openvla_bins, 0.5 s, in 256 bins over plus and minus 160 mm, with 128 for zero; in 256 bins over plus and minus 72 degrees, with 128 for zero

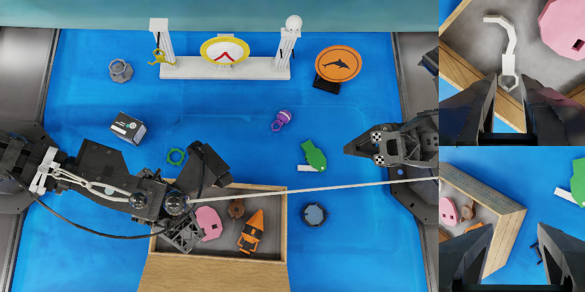R 227 3 500, -59 8 80, 80 -10 60, 37. L -90 128 587, 1 28 96, 67 71 -21, 19. Camera 687, -1 -28 -96

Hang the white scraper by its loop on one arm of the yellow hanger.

128 128 128 128 128 128 134 126 133 145 129 127 128 68
